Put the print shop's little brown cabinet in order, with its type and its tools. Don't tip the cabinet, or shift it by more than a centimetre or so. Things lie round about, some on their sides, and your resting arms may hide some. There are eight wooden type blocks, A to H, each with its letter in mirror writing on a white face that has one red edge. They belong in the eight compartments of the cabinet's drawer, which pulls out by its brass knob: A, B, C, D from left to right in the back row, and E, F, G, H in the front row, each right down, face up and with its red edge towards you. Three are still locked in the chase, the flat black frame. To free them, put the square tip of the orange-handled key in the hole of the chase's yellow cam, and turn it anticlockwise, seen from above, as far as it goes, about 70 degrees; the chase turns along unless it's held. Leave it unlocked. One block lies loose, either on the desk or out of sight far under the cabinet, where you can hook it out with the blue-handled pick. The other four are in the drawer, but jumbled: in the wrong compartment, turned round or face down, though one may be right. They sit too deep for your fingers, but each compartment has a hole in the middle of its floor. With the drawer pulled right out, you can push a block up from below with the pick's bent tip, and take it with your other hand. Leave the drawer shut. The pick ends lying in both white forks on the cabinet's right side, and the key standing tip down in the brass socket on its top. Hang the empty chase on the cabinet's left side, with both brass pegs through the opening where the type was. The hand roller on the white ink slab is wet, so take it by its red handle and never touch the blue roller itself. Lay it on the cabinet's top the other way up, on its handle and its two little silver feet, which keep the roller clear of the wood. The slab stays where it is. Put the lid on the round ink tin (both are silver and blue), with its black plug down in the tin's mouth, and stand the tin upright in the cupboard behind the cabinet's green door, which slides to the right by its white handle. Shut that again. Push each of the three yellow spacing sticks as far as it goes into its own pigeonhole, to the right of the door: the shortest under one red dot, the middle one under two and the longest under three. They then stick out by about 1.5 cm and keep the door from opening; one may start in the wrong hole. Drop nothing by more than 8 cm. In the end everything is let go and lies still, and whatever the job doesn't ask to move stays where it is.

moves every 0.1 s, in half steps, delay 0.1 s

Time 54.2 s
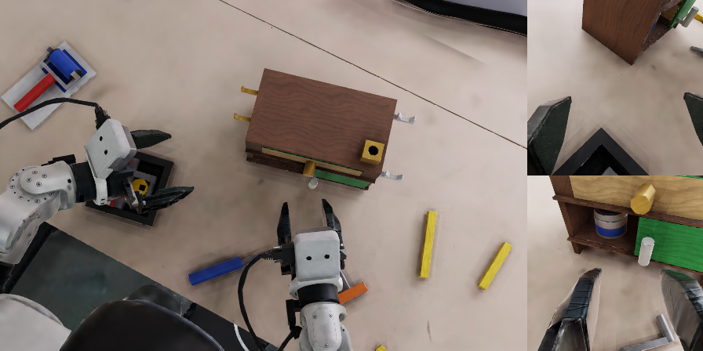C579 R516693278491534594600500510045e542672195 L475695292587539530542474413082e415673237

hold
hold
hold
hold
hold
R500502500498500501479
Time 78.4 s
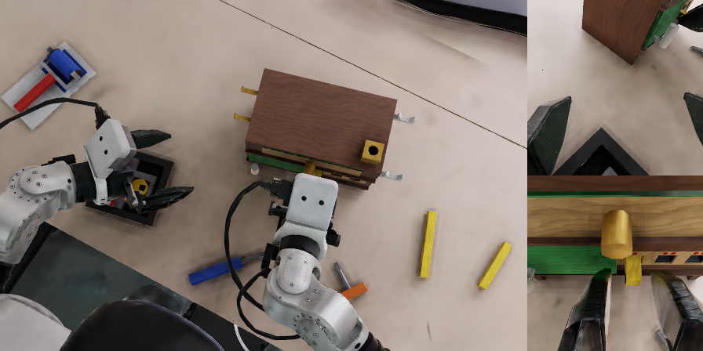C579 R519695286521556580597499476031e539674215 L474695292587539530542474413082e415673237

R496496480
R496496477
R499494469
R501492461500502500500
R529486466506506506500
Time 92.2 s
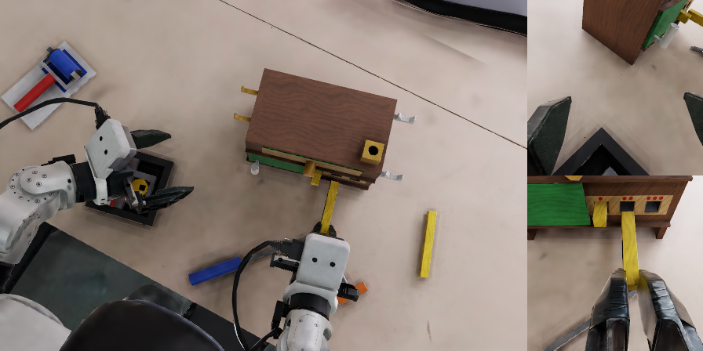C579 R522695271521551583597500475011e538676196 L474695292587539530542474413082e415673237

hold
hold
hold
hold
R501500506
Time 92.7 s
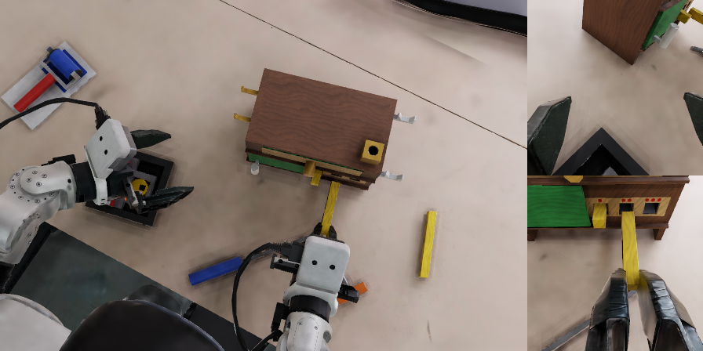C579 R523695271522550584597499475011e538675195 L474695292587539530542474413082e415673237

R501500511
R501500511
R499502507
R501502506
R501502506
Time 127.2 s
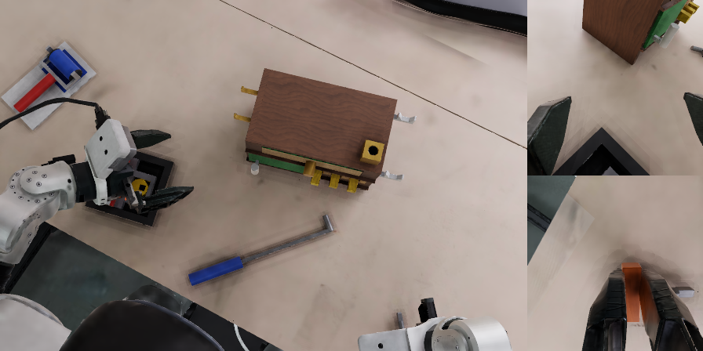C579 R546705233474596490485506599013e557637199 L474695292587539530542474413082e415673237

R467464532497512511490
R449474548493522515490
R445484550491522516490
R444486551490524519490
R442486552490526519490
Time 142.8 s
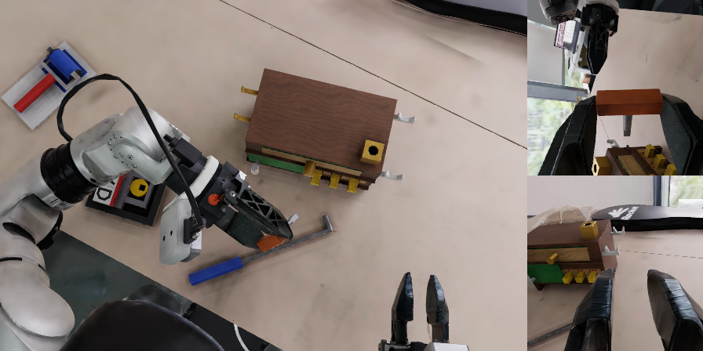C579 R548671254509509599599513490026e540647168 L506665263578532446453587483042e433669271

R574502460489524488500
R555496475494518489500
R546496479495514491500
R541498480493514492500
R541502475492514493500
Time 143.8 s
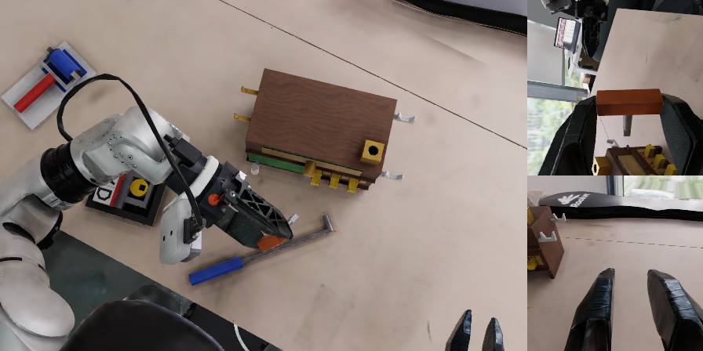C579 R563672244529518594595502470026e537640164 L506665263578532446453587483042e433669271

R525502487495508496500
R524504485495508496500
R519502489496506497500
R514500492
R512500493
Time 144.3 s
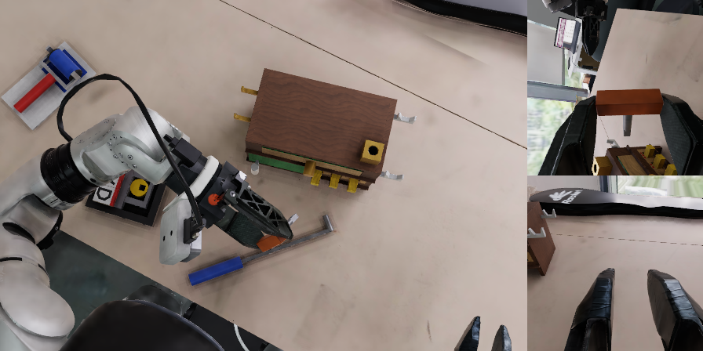C579 R566672242532519593595501468026e537640163 L506665263578532446453587483042e433669271

R511500494
R511500496
R510500497
R507500496
R504500498
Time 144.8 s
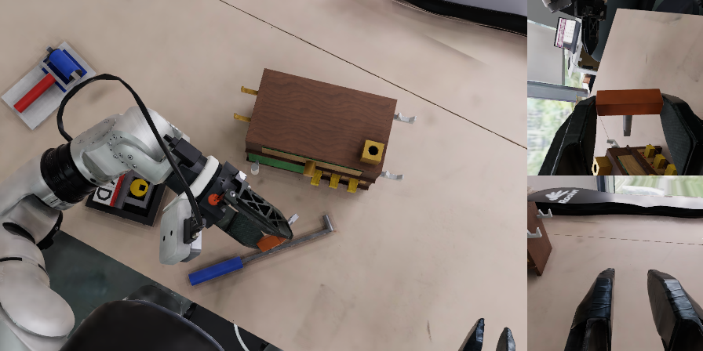C579 R567672242533520592594500467026e537640163 L506665263578532446453587483042e433669271

hold
hold
hold
R474506514498498501474
R447510529496496502475
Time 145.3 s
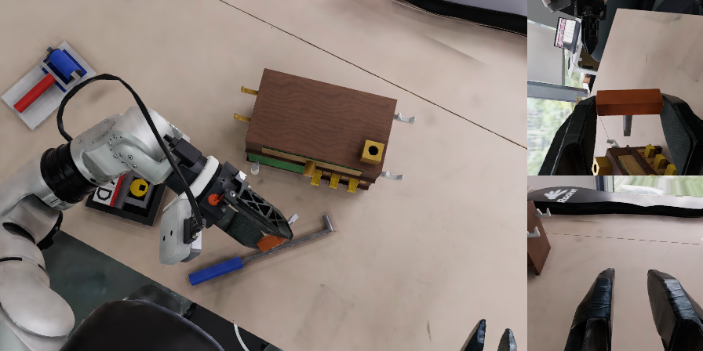C579 R567672241533520592594500466020e537640163 L506665263578532446453587483042e433669271

R427516538495492503487
R419516540493490504500
R419518540493490504500
R418518538493490504500
R417520536491488505500
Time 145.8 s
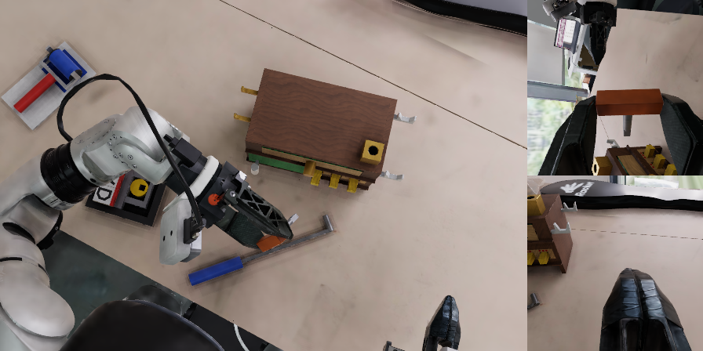C579 R554675250530523593595501469000e540643166 L506665263578532446453587483042e433669271

R416524534490488508500
R418522533490488508500
R415524533491488509500
R413524532491486509500
R416524530491486509500
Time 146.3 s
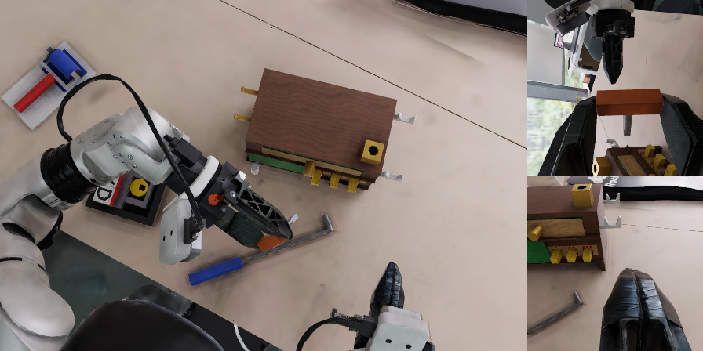C579 R537678260521528594597505477000e543656175 L506665263578532446453587483042e433669271

R414522531491484509500
R413522532491482509500
R415520533491482509500
R416520530491480509500
R415520533490478510500
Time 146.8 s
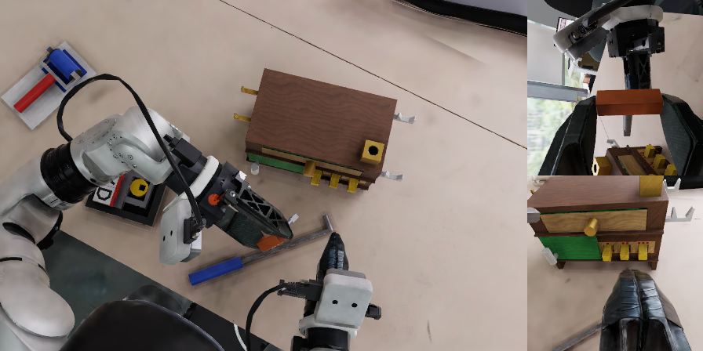C579 R523681268511532594598510485000e541668185 L506665263578532446453587483042e433669271

R419522531490478510500
R443516517492484507500
R470510503496492502500
R485500497
R487494500
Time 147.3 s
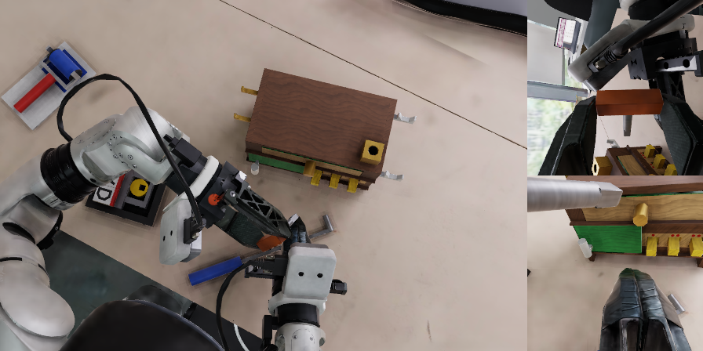C579 R512685272501538592599514493000e539674194 L506665263578532446453587483042e433669271

R489494501e507498508
R489492501e507496508
R494492501
R496496500
R496496500
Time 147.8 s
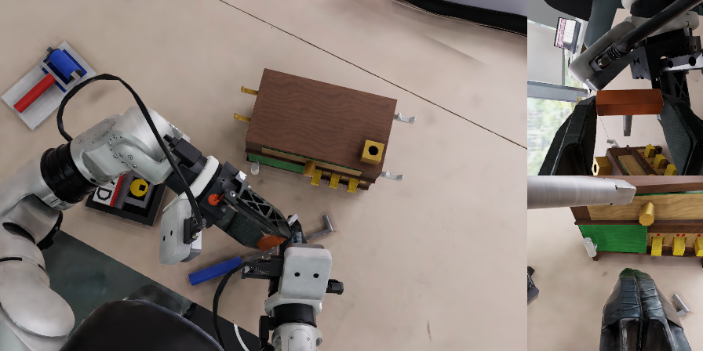C579 R511685272500538593599514494000e539674195 L506665263578532446453587483042e433669271

R497496499
R498496501
hold
hold
hold
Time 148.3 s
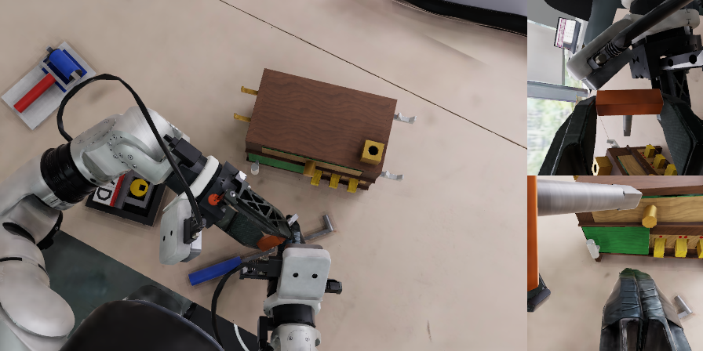C579 R511684272499537593599514495000e540674195 L506665263578532446453587483042e433668271

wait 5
L489474497484496504490
L479448495469494506490
L469428494458492507490
L469424494455492506490
L466432496454492507490
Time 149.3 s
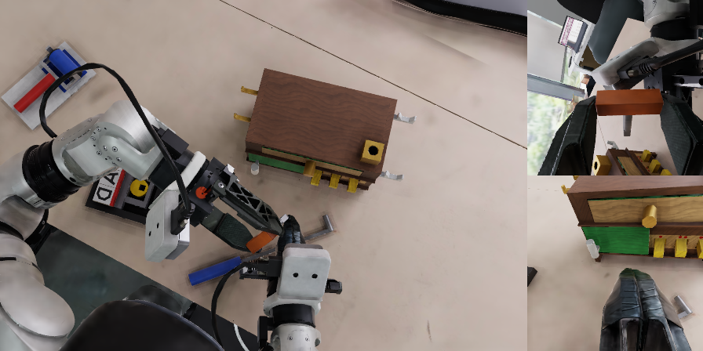C579 R511684272500537593599514495000e540674195 L503657262579526445451581468042e429666271

L466438496453494505490
L462456501454496507490
Re510492506 L457470505454496507490
Re512492505 L452494513455500509490
L449510514455502509490
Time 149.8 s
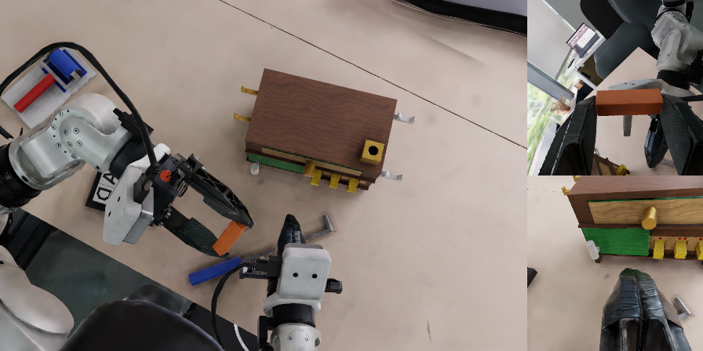C579 R511684272500536593599513495000e540674195 L495648262580511441448561441042e421662268

R499504498 L446530523459502509490
L444544526463500511490
L458538523474500507490
R484504509500490496500 L459540525478494510490
R466508516500478491500 L456548528480488513490
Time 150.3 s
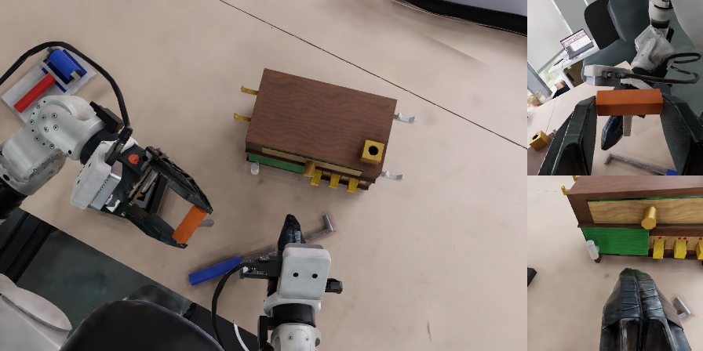C579 R511684273499537593599514495000e541673196 L485655265579501439443538427042e416663261

R459510520500474488500 L456552531481486515490
R452514521500472487500 L455552534485482518490e478480485
R450512525500470487500 L456554536486480521490e477474487
R457510521500474487500 L462550530490482519490
R457514521497472486500 L463550532490480519490
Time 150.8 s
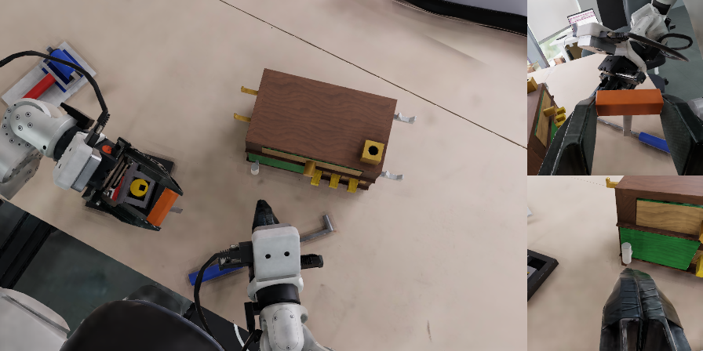C579 R500686278482537591598506517000e541674205 L475668272586505449449519416042e411661257

R451516522494470485500 L458558536492476523490
R459512520496474489500 L463548529494480522490
R459516518492474489500 L464550531496478523490e487478498
R457514521489472488500 L461556533496476525490e488478500
R461510521490476490500 L465552528494478522490
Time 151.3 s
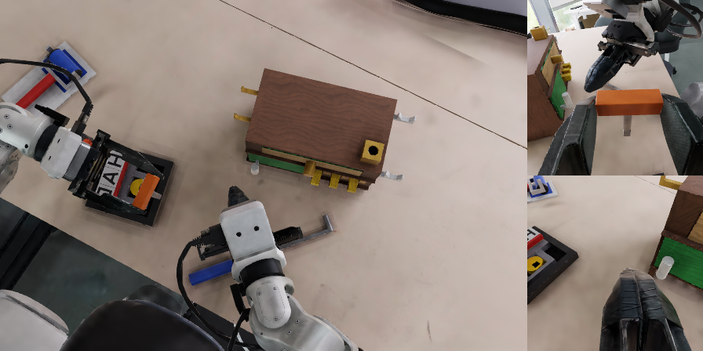C579 R491688283468542585593498537000e540673216 L468679279591516463461508408042e410660255

R464514517488478491500 L469556526493480517490
R462514518487478489500 L468568524494482519490
R461510521488476491500 L469570522496484518490
R458514523484474488500 L479546512498492513490
R454514528481472486500 L486522503499498507490
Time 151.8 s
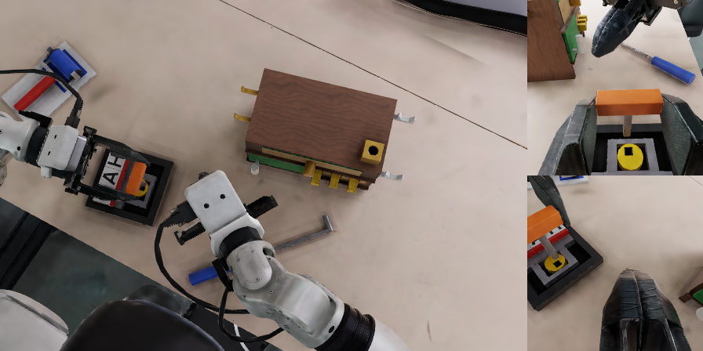C579 R483690287457551575586496552000e537670227 L463689284594523474473501404042e410661255

R449514528478470485500 L492510498e496486509
R459518525478474485500 L494506497e495482507
R470516521480482488500 L493502499
R479516516486488492500 L495500503
R487516514490492494500 L495502503
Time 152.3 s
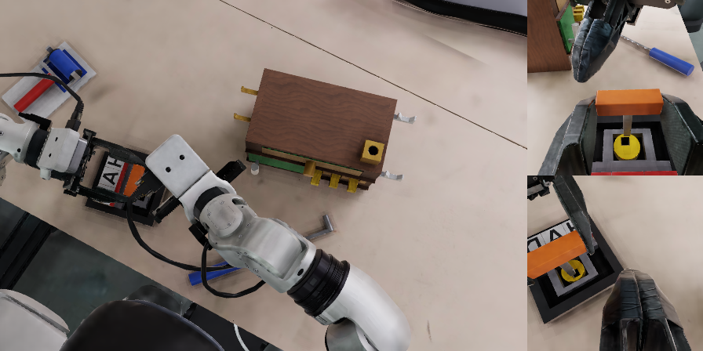C579 R472693292450565557573497568000e530663240 L462691283593525473472500404042e410660256

R491514512495492496500
R493508515498494496500
R493504515501496497500
R491502516501496497500 Le497486506
R491502516501494497500 Le498486508
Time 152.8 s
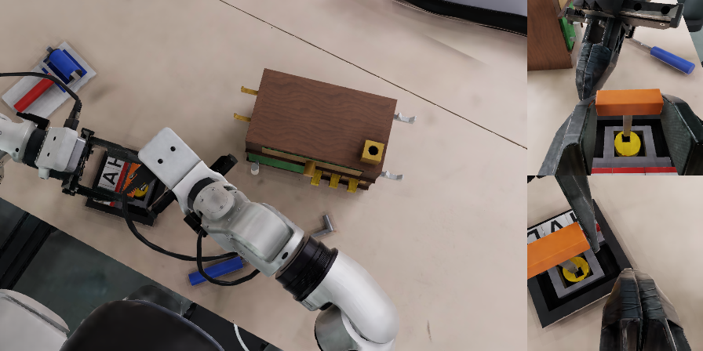C579 R470698292448570549569501572000e527661243 L462691284593525474473500404042e410660256

R493500515
R498496513
R500492512
R500490512
R501490511
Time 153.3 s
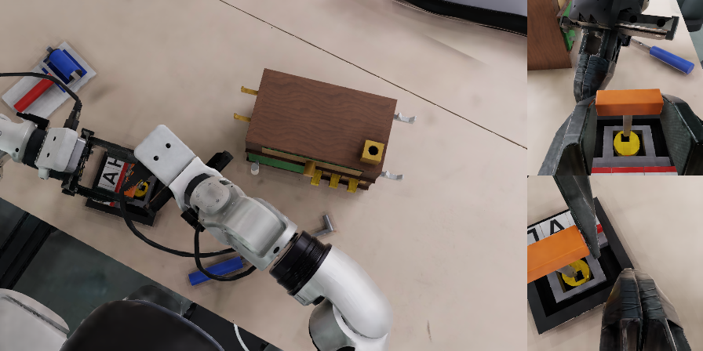C579 R469700293447571547568501574000e526660244 L462691284593525474473500404042e410659257

R500488512
R499488510
R500490509
R498492505
R500494504
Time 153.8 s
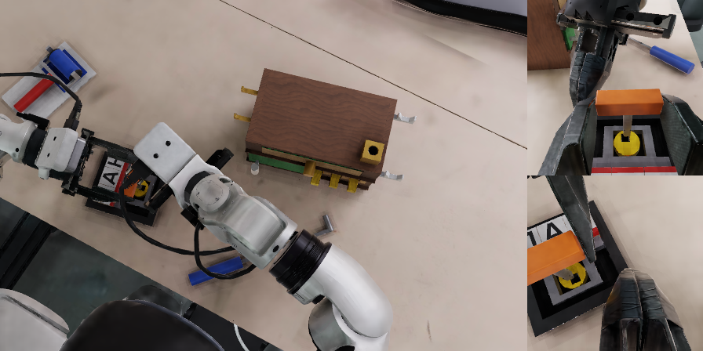C579 R469699294448570548568500574000e526660244 L462691284593525474473500404042e410658257

hold
hold
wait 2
R500510500
R500518500
R501526497
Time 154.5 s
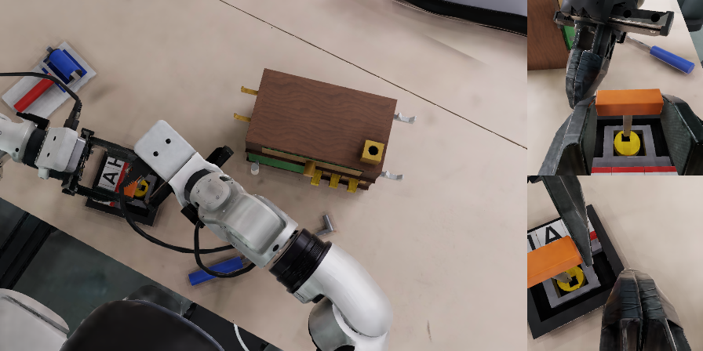C579 R469699295448570549568499573000e525660244 L462691284593525474473500404042e410658257

R499530494
R500524496
R498520496
R501518493
R502518492
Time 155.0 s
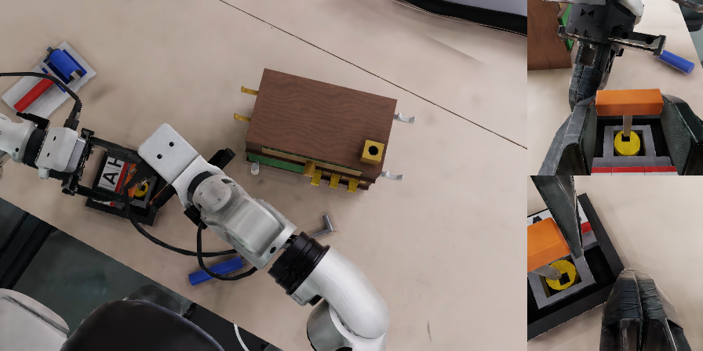C579 R469703294448570549568499573000e525662243 L462691284593525474473500404042e410658257

R504516491
R508518489
R508520486
R510524485495500498500
R508524486494500497500
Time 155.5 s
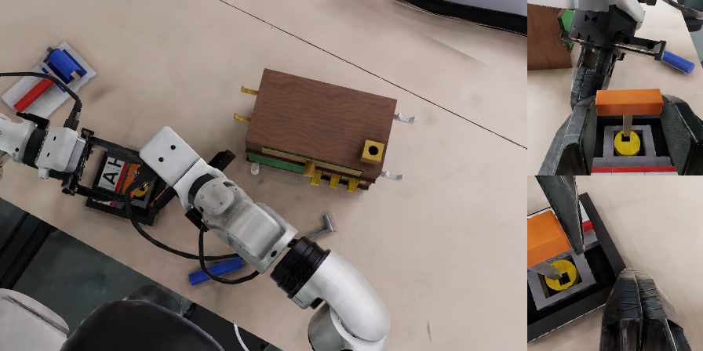C579 R469703294446568551568499574000e526663242 L462691284593525474473500404042e410658257

R508522486493500495500
R510522485493500495500
R510524485493500495500
R508522486493500495500
R508522486493500495500
R508520486493500495500
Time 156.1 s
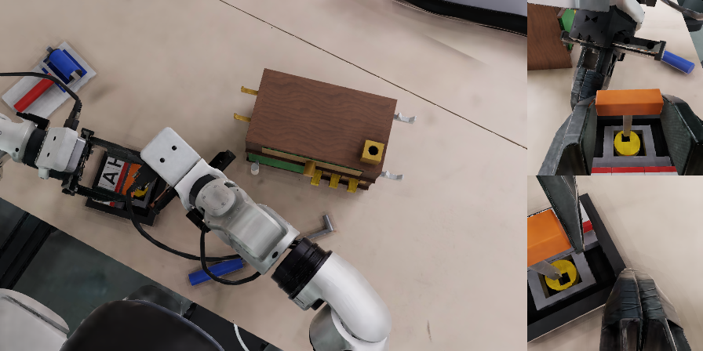C579 R469703294446567551568499574000e526663242 L462691284593525474473500404042e410658257

R508520486493500495500
R508520486493500495500 L502504499502502504490
R507520487493500495500 L504510498505504504490
R507520487493500495500 L504512498505504504490
R509520488493500495500 L503510496
R509520488493500495500 L500508496
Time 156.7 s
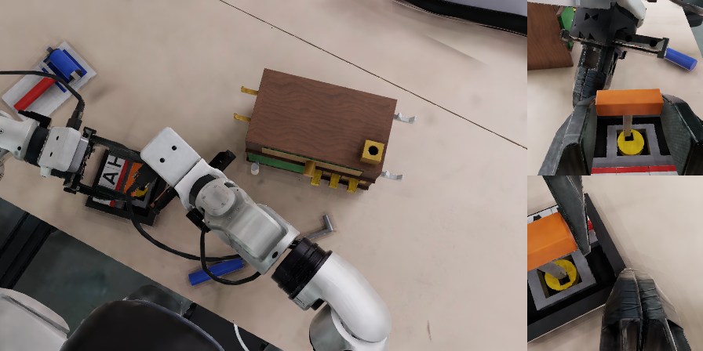C579 R469703294446567551568499574000e526663242 L462692284592527473472502404042e410658258

R508520486493500495500 L500506496
R508520486493500495500 L500508496
R507520487493500495500 L502508495
R507520487493500495500 L501508497
R508520486493500495500 L501508497
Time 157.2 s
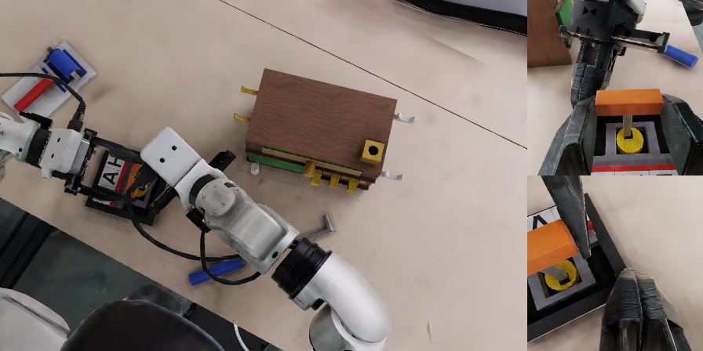C579 R469703294446567551568499574000e526663242 L462693284592528473472502404042e411659258

R509520488493500495500 L501510497
R509520488493500495500 L500510496e503496510
R507520487493500495500 L500510496e503496510
R507520487493500495500 L497510495
R509520488493500495500 L498512496
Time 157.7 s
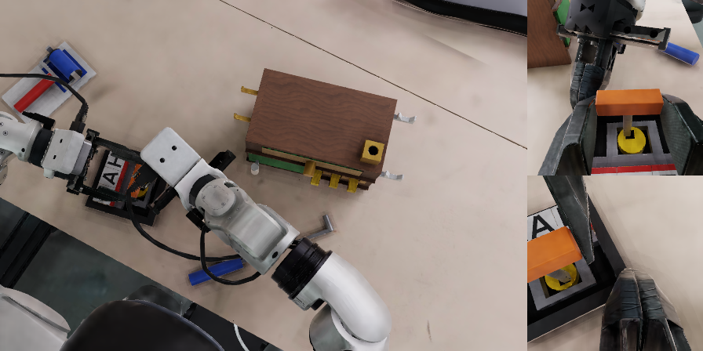C579 R469703294446567551568499574000e526663242 L463694284592527473471504405042e411659259

R509520488493500495500 L500500500500500500490
R509520488493500495500
R508520486493500495500
R507520487493500495500
R507520487493500495500 L497498499
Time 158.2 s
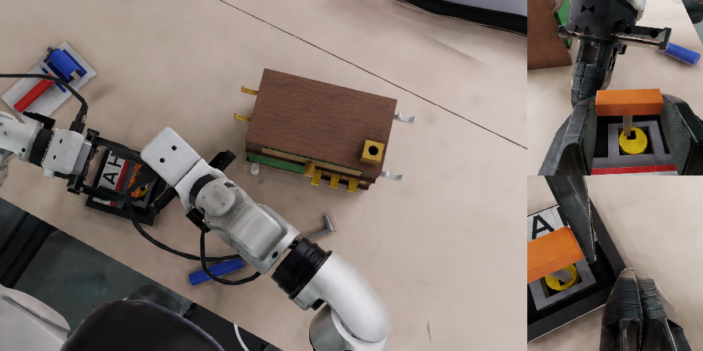C579 R469703294446567551568499574000e526663242 L463694284592527473471505405042e412659259

R509520488493500495500 L499496498
R509520488493500495500 L499496498496500502490
R508520486493500495500 L499496498494498501490
R508520486493500495500 L497498499492498502490
R507520487493500495500 L498498496492496502490
